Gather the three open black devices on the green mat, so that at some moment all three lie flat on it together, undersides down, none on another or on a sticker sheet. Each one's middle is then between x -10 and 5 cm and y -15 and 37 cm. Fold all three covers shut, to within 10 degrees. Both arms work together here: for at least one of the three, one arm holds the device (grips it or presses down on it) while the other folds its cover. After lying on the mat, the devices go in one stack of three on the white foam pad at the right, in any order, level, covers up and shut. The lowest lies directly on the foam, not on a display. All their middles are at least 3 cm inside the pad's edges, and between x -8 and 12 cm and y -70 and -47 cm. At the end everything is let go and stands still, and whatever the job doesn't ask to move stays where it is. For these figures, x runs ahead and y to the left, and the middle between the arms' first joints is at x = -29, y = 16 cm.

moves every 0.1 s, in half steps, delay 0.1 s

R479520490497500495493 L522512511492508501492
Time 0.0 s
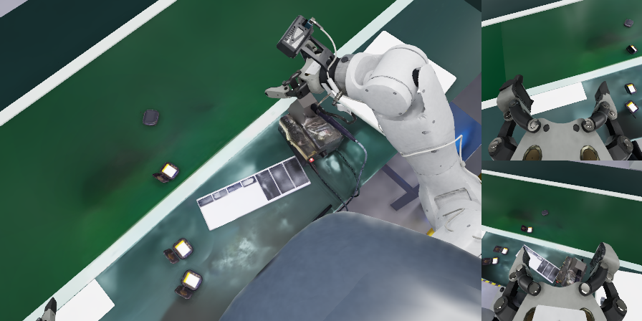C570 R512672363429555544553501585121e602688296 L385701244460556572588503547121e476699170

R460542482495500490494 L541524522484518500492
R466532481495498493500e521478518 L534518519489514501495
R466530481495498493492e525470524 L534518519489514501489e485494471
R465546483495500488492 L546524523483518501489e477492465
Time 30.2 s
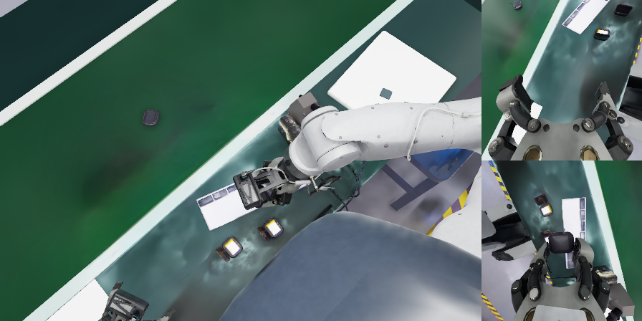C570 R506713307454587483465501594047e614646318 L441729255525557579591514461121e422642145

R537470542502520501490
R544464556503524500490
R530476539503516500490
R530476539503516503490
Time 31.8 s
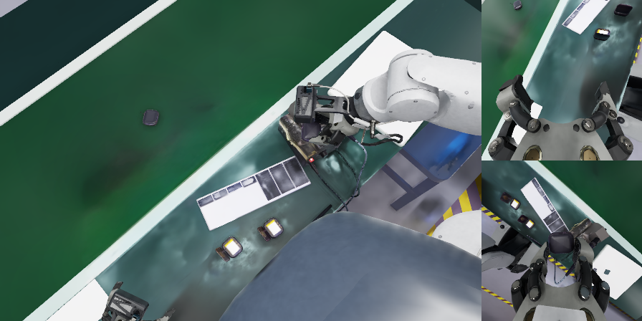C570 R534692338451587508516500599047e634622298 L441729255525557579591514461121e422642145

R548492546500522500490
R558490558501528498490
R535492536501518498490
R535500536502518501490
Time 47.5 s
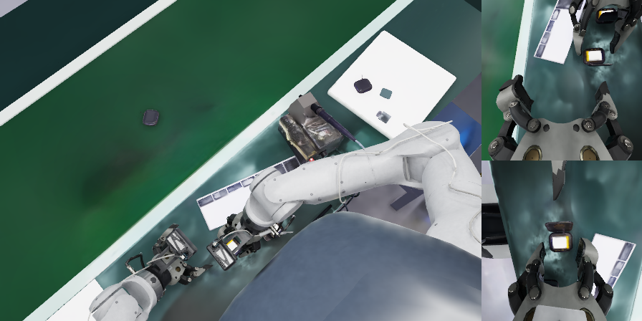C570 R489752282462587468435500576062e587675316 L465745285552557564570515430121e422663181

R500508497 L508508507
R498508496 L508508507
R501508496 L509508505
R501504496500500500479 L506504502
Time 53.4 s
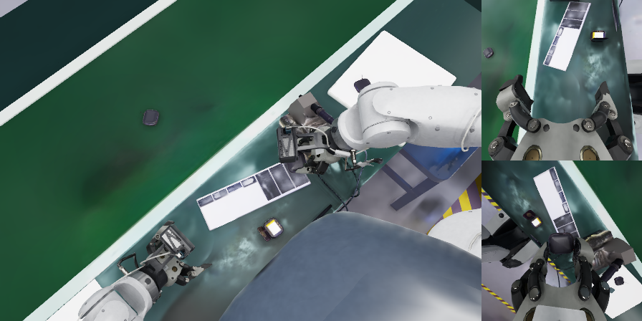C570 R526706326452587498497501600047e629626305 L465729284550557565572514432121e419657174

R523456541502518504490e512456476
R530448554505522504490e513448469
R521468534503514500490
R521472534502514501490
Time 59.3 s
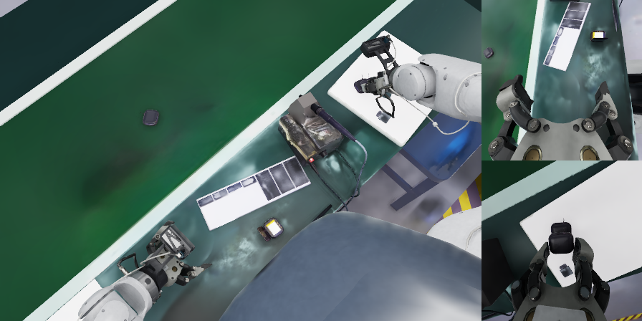C570 R586742397483587547594499535047e624638311 L465729284550557565572514432121e419657174

R490512518
R491510513
R495508509
R498510506
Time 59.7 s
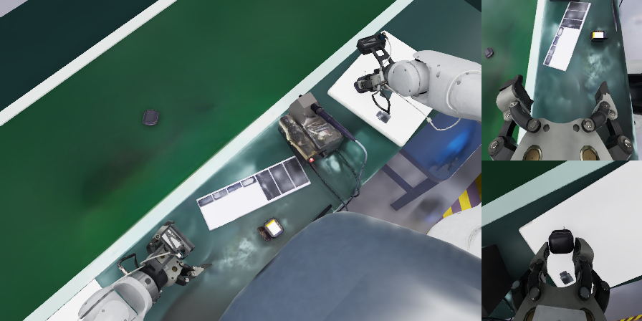C570 R585744401483587547594499535047e622641313 L465729284550557565572514432121e419657174

R499512502
R497514500
R498514499
R501514498
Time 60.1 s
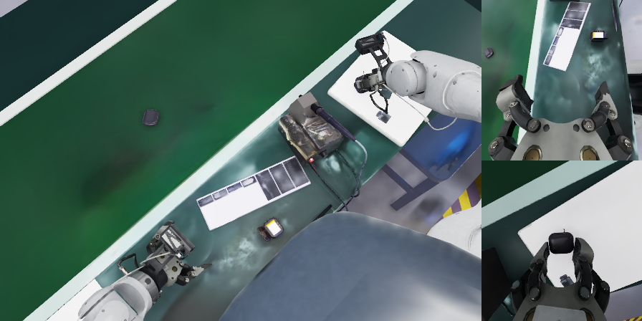C570 R584745402483587547594500535047e621643314 L465729284550557565572514432121e419657174

R504510495
R504506495
R504506495
R504506495
R502504494
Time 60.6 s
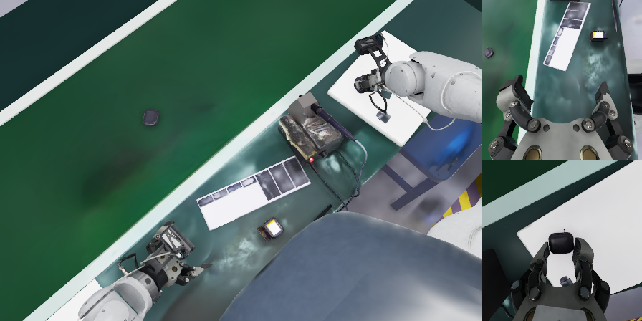C570 R584746402483587547594500535047e621643314 L465729284550557565572514432121e419657174

R501502496
R501502498
hold
hold
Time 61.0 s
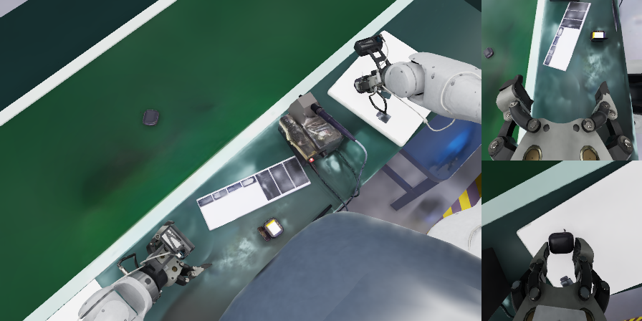C570 R584747401483587546594500535047e621643314 L465729284550557565572514432121e419657174

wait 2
R500500500500502500518 L504502501
R500500500500502500518 L507504504
R495470496500498500513 L512506505500502500500
R492440493 L512506505
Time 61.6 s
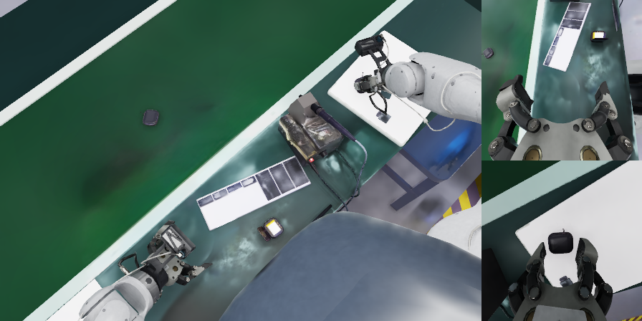C570 R585746401483587546594499535062e621643313 L466729284550557565572515432121e419657174

R496440502502498501500 L509506502
R485444490502490501500 L507506501
R471446470500482500500 L507506501499502502500
R463438466502480501500 L509506502
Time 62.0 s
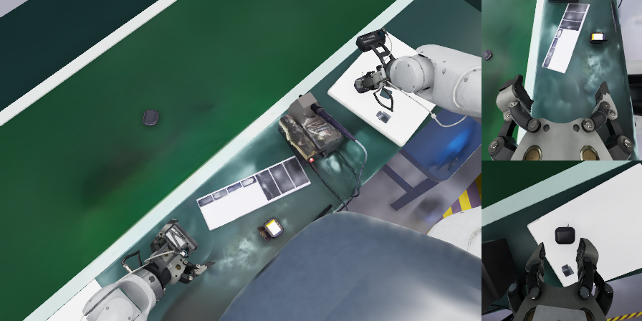C570 R581735396480588544591499542063e625636310 L467730285551557565571515431121e419658175

R479458482502488501500 L506504502
R479460479502488501500 L503504503
R470452467502482501500 L505506504500502500500
R463442460502478501500 L507506504
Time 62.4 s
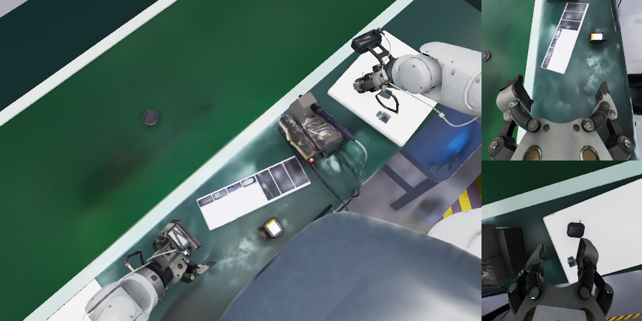C570 R576727389474587541585500553063e628630307 L468731285551557564571515431121e420658176

R477460478502488501500 L507504501
R477460478502488501500 L506504502
R470452467502482501500 L506506502
R463442463502478501500 L509506502
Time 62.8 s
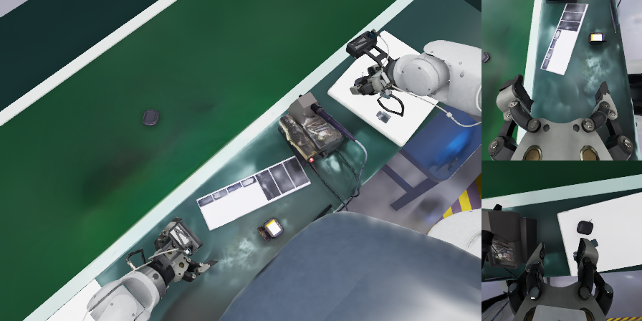C570 R570719382469587538578500563063e631625304 L469731286552557564570515430121e420659177

R477460478503486500500 L506506500498502499500
R477460478503486500500 L507506501
R469452466502482501500 L507508504
R463442463502478501500 L510506503
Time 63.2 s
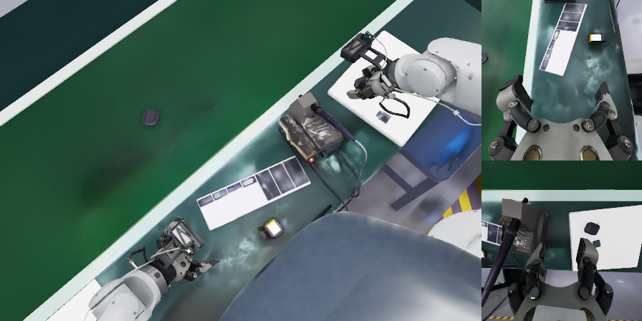C570 R565711375465587534569500572063e632621300 L470732286552557564570514430121e420659178

R477460478502486501500 L507506501
R477460478503486503500 L507506501500502500500
R469454466502482501500 L510508503
R463446460503478500500e503474484 L512508505499504502500
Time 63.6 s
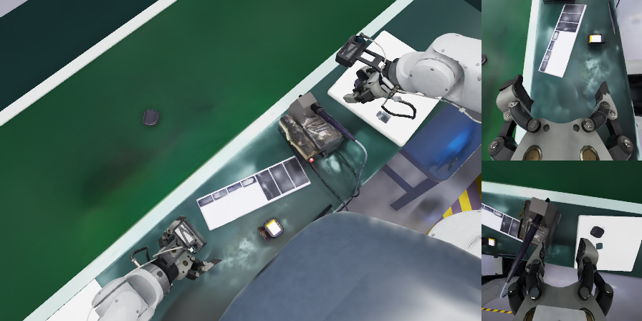C570 R559703368461587529559500580063e634617297 L472732287553557563569515429121e420660179

R475462476503486500500e501480490 L509506502
R478470471500484500500 L506504502
R467468456500478500500 L507506504
R459460452502476501500 L509508505
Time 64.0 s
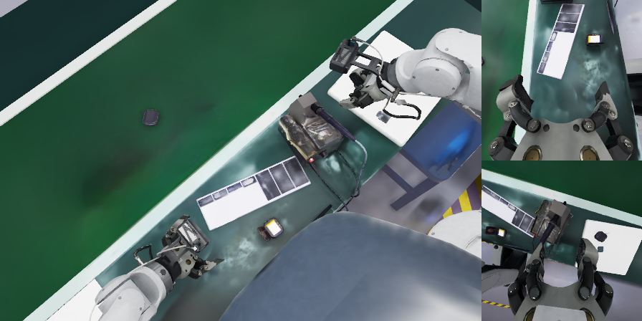C570 R553697361457587523548500588063e634614295 L473733287553557562568515428121e421661180

R460470448502474501500 L512508505500502500500
R460478445502472501500 L513508503
R465484452502476501500 L511508502
R465496452502476501500 L510508503498502499500
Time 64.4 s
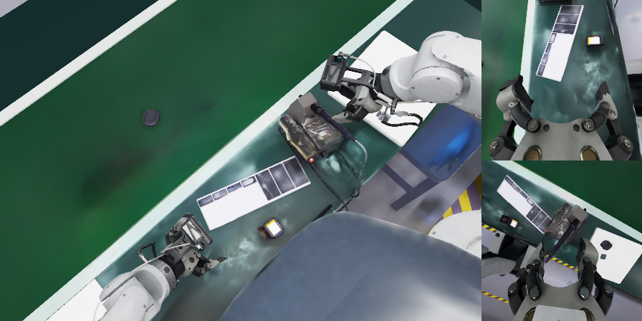C570 R546693349453587514530501595063e635614294 L475734288554557562567515428121e421661182

R465508446503472500500 L512508505
R465510449500474500500 L512506505500504500500
R468522449499476502500 L510508503
R466532447499476502500 L510508503
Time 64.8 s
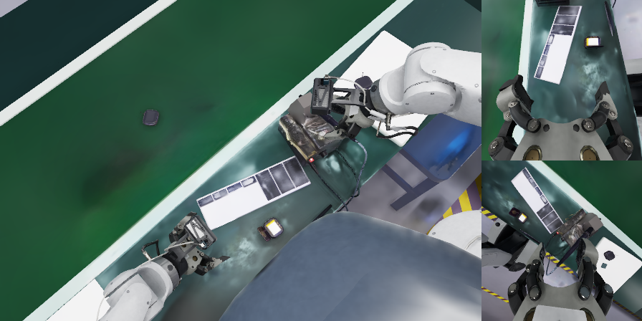C570 R541695341451587508514499599063e634615295 L477735289555557561566514427121e422662183

R467538440497476500500 L510506503
R469544444499476502500 L510508503
R472550447499476502500 L509508502500502500500
R475552447497476500500 L509508502
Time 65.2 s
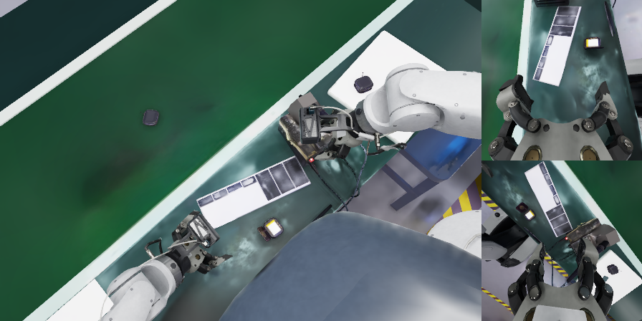C570 R534704329451587498495499600063e632619300 L478736290556557561566515426121e422663184

R482532463497484500500 L507506501
R480532462499486502500 L509504502
R475544458500480500500 L509506502498502499500
R473554445497478500500 L509506502
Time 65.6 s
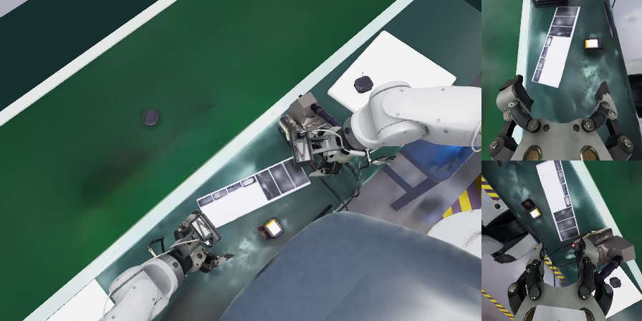C570 R531711323451587493484499599063e630623304 L480736290556557560565515426121e423664185

R482534466499486502500 L506506502
R483534464497486500500 L509506502500502500500
R478542461499482502500 L509506502
R473552448497478500500 L510506501
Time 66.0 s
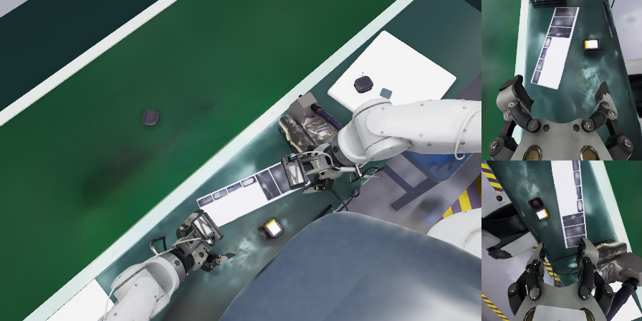C570 R527721314453587486469499595063e627631309 L481737291557557560564514425121e423664187

R482534466497486500500 L507506501
R480534465499486502500 L507506501499502502500
R478544461500482500500 L509506502
R476546451497480500500 L509506502e509512502
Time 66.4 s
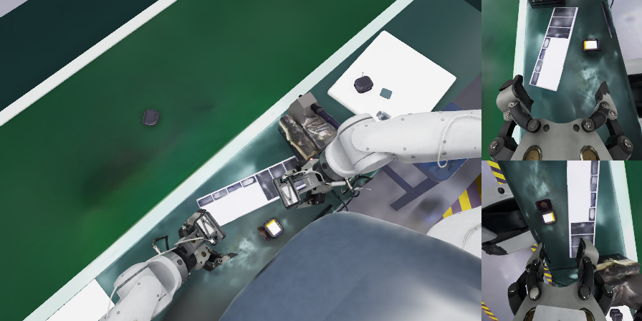C570 R524729306456587480457499590063e623639312 L482738291557557559564514424121e424665187

R482532466499486502500 L506504502e507512501
R484526473499490502500 L505504504
R485524477499490502500 L505502504500502500500
R488522477497492500500 L506502502
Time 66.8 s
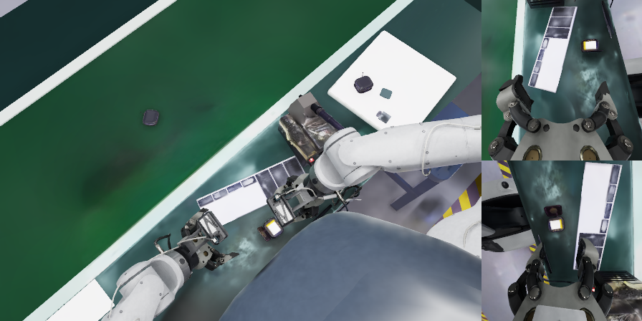C570 R521735301457587476450499587063e620646314 L483738292557557559563514424121e424666188

R490518481499494502500 L505502504
R490514487500494500500 L503502503
R493510489 L503502503
R494508492500496500500 L503502503
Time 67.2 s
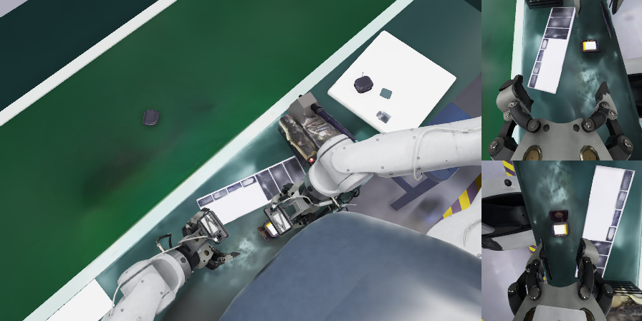C570 R520739297459587473446500584063e618650315 L484738292558557558563514424121e425666188

R494508492 L503502503
R494510492499496502500
R494510492
R494506495
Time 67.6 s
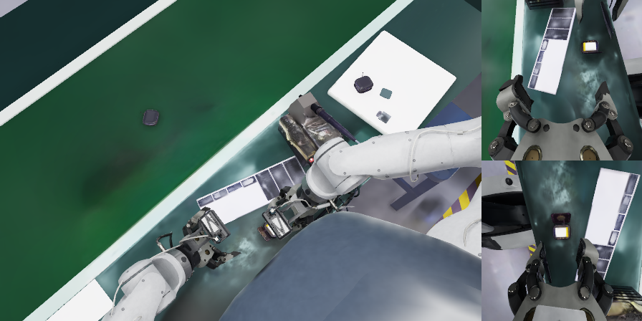C570 R519741296459587472443500582063e617652315 L484738292558557558563515424121e425666188

R495500496
hold
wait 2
R491520498 L515512510
R487542494 L527522521
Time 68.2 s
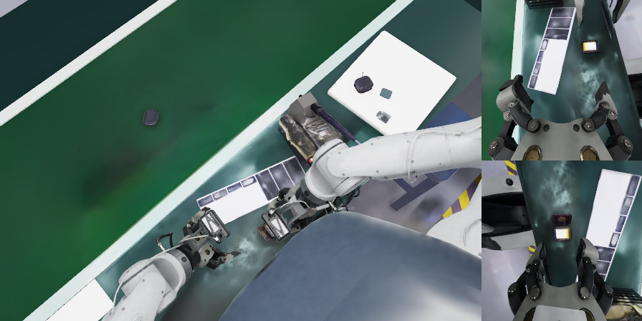C570 R518742296459587472443499582063e615654315 L484740293557558559563515424121e426667190

R485546490 L535524524
R488536490 L529522522
R490526494 L523518517
R493520496 L518514513
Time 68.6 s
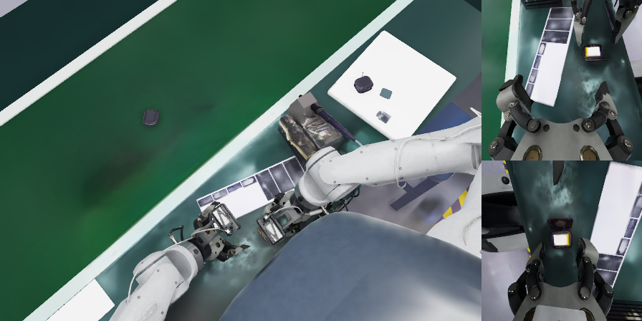C570 R516750294459587472443500582063e613658315 L490744298557558558563515424121e429671195

R496514499 L515510513
R498508499 L513506509
R498506499 L512506508
R496506499 L509506508
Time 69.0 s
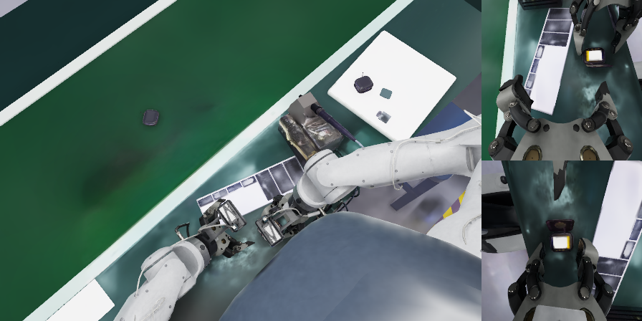C570 R516752294459587472443500582063e612660315 L493746300557558558563515424121e432672198

R496508499 L509506508501502498500
R497508500 L508506507
R498506499 L507506504
R498502499500500500478 L506502502
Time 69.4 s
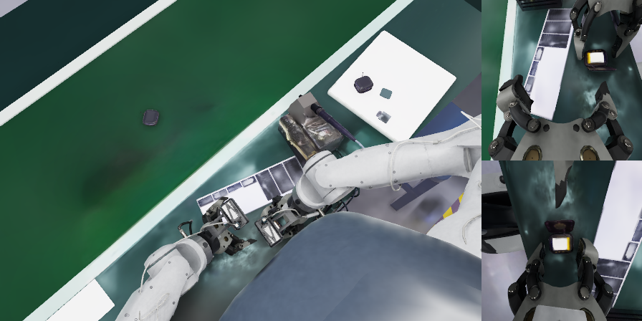C570 R516753294459587472443500582063e611661315 L495747301558557558562515423121e433673199

R498500499500500500478
R499500502500500500486
R500500500500500500494
R500500500500500500494
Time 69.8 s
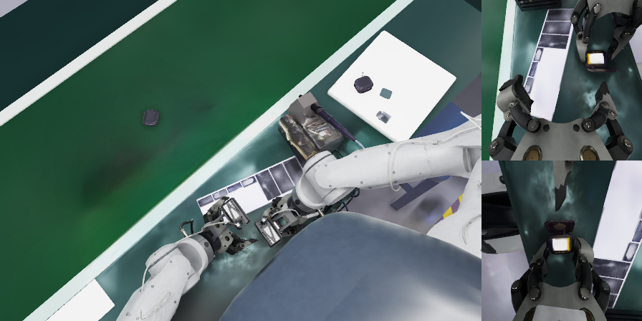C570 R515753294459587472443500582048e611661315 L495747301558557558562515423121e433673200

R500500500500500500494
R500500500500500500504
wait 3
L515500510
L528498519
L537492524
L535490524
L530492526
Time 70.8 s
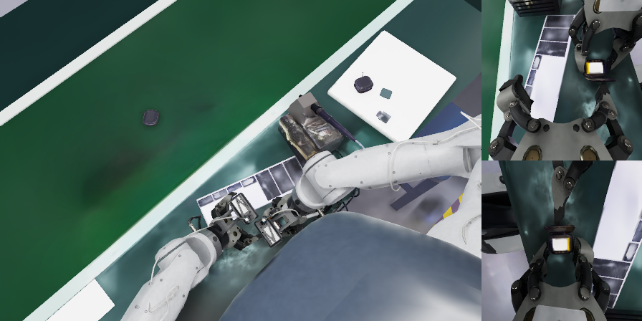C570 R515753294459587472443500582048e611661315 L501746305558557558562515423121e436675204

L526496522
L517500517
L512504513
L509508511
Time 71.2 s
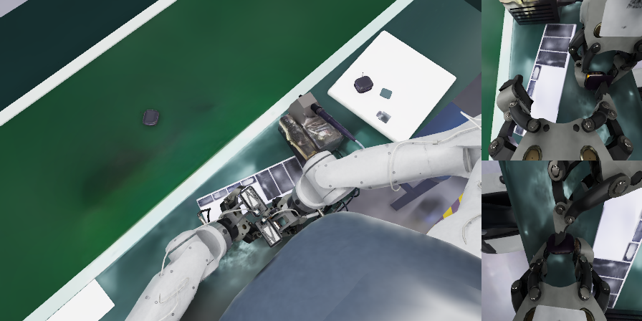C570 R515753294459587472443500582048e611661315 L506747309558557558562515423121e439676207

L509508508
L508508507
L505510504
L502514501
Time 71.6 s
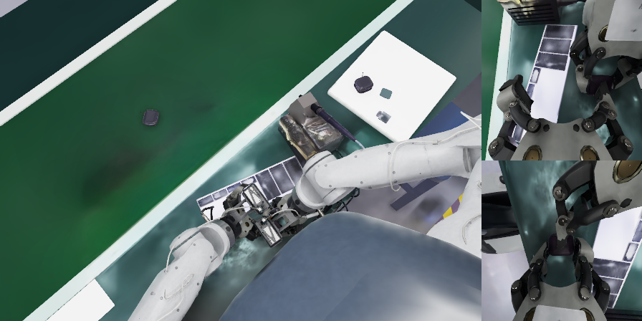C570 R515753294459587472443500582048e611661315 L507748310558557558562515423121e441676208

L500514500
L500508500
hold
hold
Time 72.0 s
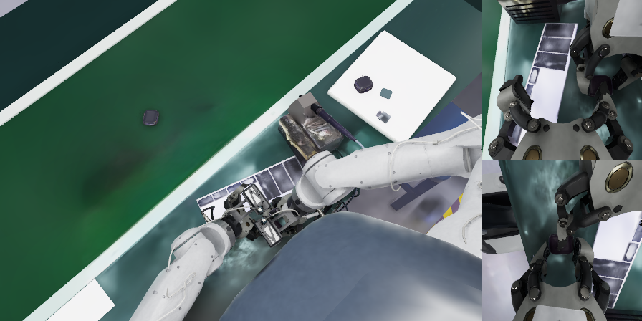C570 R515753294459587472443500582048e611661315 L507749310559556558562514423121e442677209

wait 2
R500500500500500500490 L488476490
L474450481
L478456489
R508470507 L466450484
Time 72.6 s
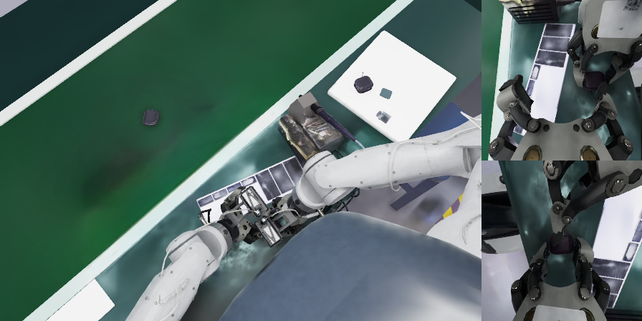C570 R515753294459587472443500582047e612659315 L504744307558557558562515423121e436674204

R515440513 L451436466
R522414542504510501490 L438424465
R529404562504520501490 L447426470
R529418564504524501490 L472452484e480488465
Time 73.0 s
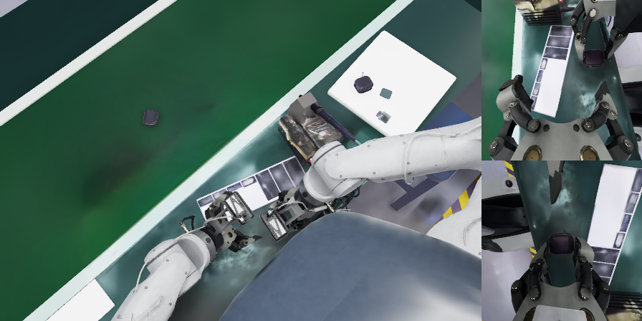C570 R520739298457586473449502586047e617650314 L495732300558557557562514423121e429669197

R525434561504524501490 L489478498e497502485
R523442556503522500490 L502492501
R513460540503514500490 L499494502
R513460540504514501490 L499494502
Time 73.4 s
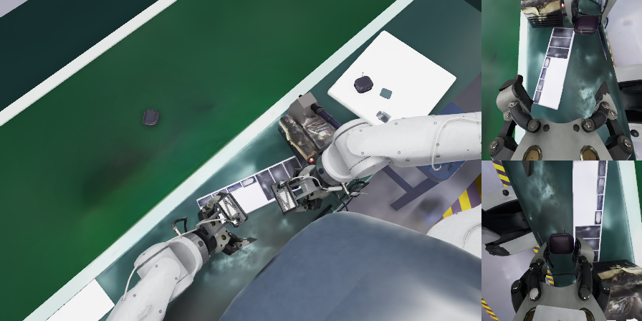C570 R524729307455587480461501592047e623639312 L493730299558557558562514423121e427668194

R518450544502520501490 L499494502
R523440556504522501490 L499496502
R515458541504514501490
R513460540504516501490
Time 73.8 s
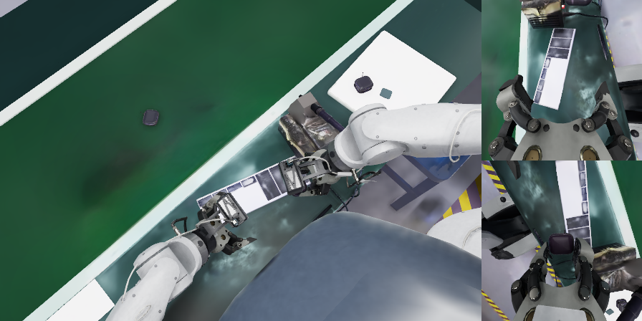C570 R528720315452587486474501597047e628630308 L493730299558557558562515423121e427668194

R516450543502520501490
R523440554503522500490
R516458540503514500490
R514460539504514501490
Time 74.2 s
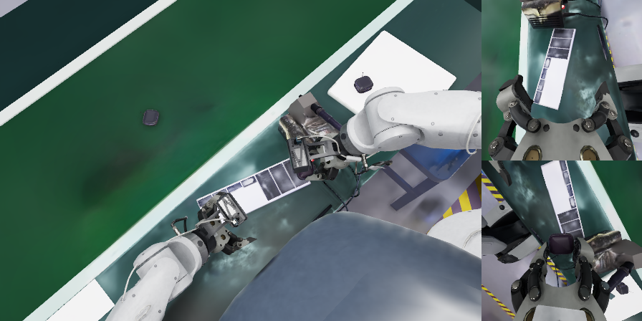C570 R531711323451587492487501599047e630623303 L493729299558557558562514423121e427668194

R518450544503520500490
R523442556506524500490e509454471
R514458539504516501490e506466481
R522466539503516500490
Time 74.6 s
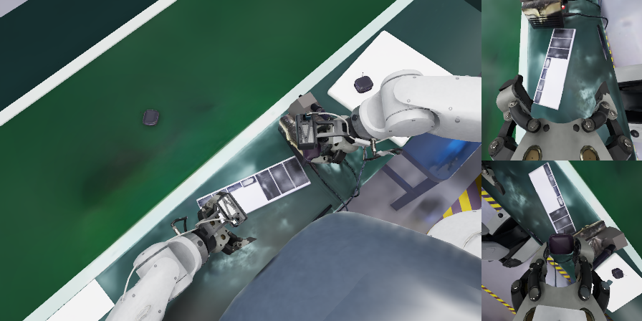C570 R535702331450587500500500600047e632617299 L493729300558557558562515423121e427668194

R528460547501522498490
R530450563504526498490
R517466541504516501490
R522476542504518501490
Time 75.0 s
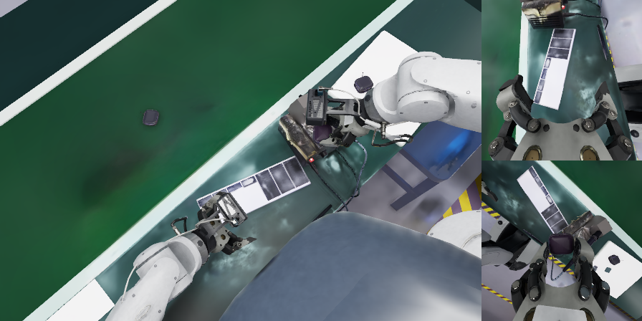C570 R540696339451587507515500599047e633613295 L493729300558557558562515423121e427668194

R532476551502524501490
R537476555503524500490
R540486555503526500490
R543496558501530498490
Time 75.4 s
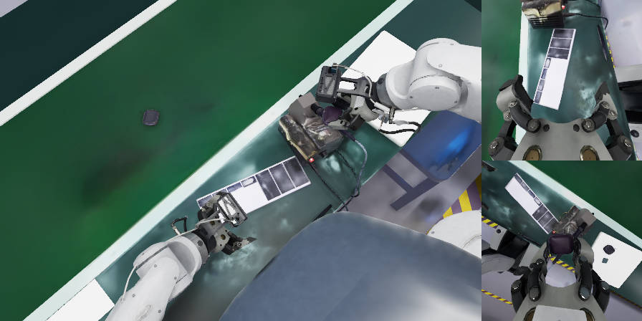C570 R546693348453587515531500595047e634611293 L493729300558557558562515423121e427668194

R540500552501526498490
R541510548500524500490
R545520549502526501490
R548526549500526500490
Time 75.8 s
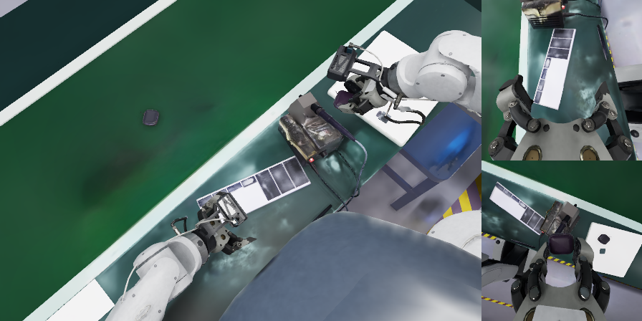C570 R553694358456587523547500588047e634610292 L493729300558557558562515423121e427668194

R545532543500524500490
R542538544500524500490
R543544539498522499490
R526530528500514500490
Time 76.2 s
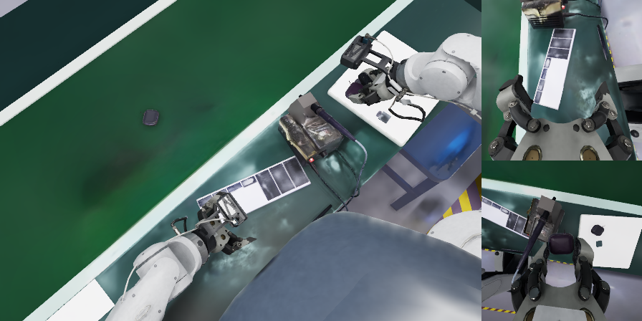C570 R563701367461587531562500579047e634611294 L493729300558557558562515423121e427668194

R525530526500514500490
R532538533500520500490
R541546538500522500490
R526532525500514500490
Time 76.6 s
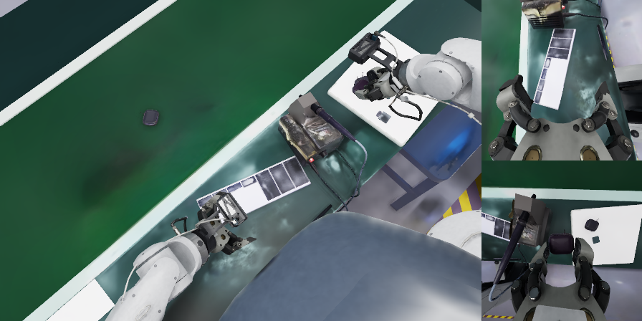C570 R570710375466587536573500569047e633614297 L493729300558557558562515423121e427668194

R526530525500514500490
R531538534502520501490
R540546539500522500490
R525532524500514500490
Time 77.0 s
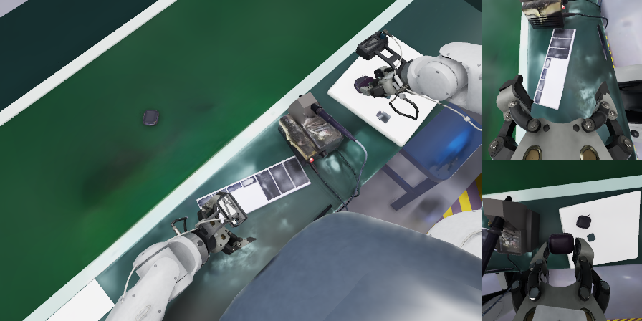C570 R576716380470587540580500560047e632618299 L493729300558557558562515423121e427668194

R525532526500514500490
R531542532500518500490
R534548531500520500490
R521536521499514502490
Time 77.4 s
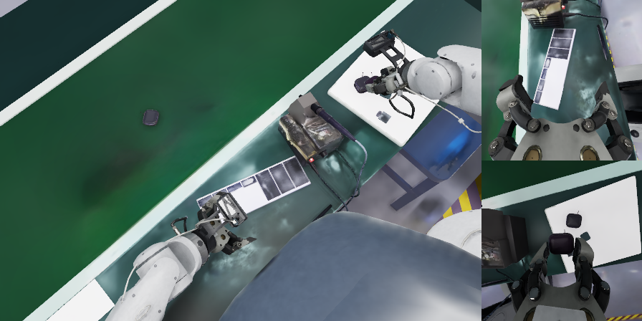C570 R583724386476587543587500550047e631622303 L493729300558557558562515423121e427668194

R514530517500512500490
R511528515500512500490
R505528510500508500490
R503522508502506501490
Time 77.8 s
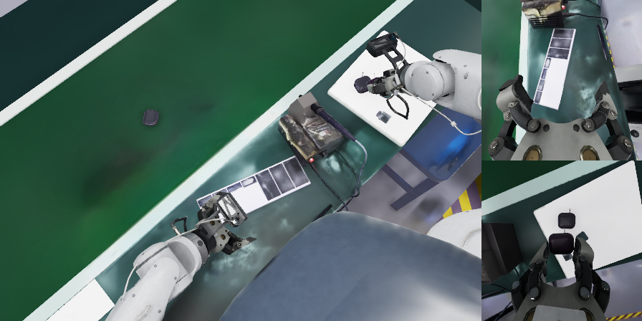C570 R587731390480587545591500541047e629627306 L493729300558557558562515423121e427668194

R503518505502506501490
R506516505500506500490
R503512505
R502510507500504500490
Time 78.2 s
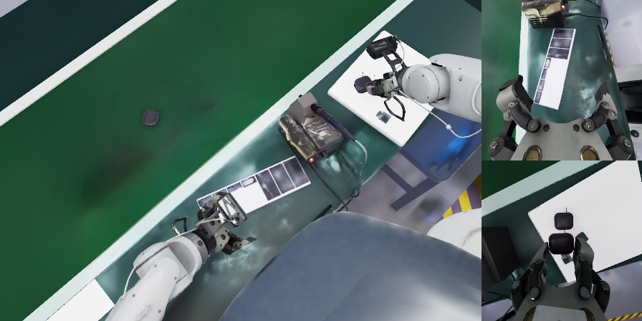C570 R588734391481587546593500538047e628629307 L493729300558557558562515423121e427668194

R502510507
R500510506500504500490
R500506503
hold
